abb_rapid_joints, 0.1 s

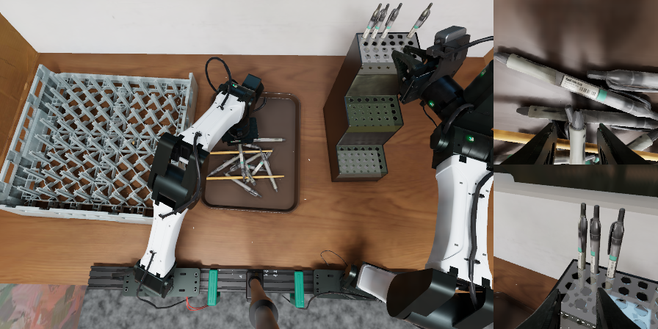R joints -17 81 77 -8 -43 -8, 437 -278 405, 89 42 -16, 42 -91 -1, 22. L joints -27 134 109 -67 1 -33, 399 52 50, -3 0 -100, 13 -99 0, 26. Camera 24 19 906, 34 1 -94, 2 -100 -1
T_ROB_R: MoveAbsJ [-17.3,81.4,76.8,-7.8,-42.7,-7.6], vmax, fine, tool0;
T_ROB_R: g_MoveTo 21.6;
T_ROB_L: MoveAbsJ [-26.7,133.7,109.2,-66.8,1.4,-33.4], vmax, fine, tool0;
T_ROB_L: g_MoveTo 26.2;

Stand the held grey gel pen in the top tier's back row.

T_ROB_R: g_MoveTo 22.1;
T_ROB_L: MoveAbsJ [-27.0,134.4,109.5,-66.9,1.2,-33.7], vmax, fine, tool0;
T_ROB_L: g_MoveTo 25.3;
